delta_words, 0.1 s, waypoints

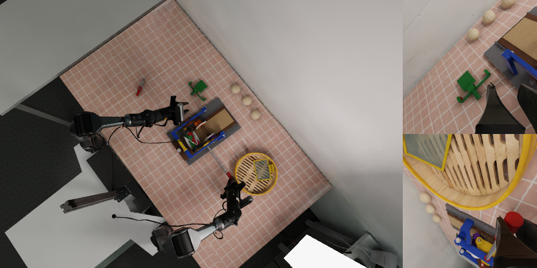R 157 1308 -43, 7 75 66, -70 51 -51, 18. L -73 1245 316, 72 57 39, 5 52 -85, 30. Camera 1400, 0 99 14, 100 0 0

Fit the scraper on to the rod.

R away 1 tipaway 0 close 18 L right 9 down 5 away 16 tipaway 8 cw 8 tipleft 3 open 1
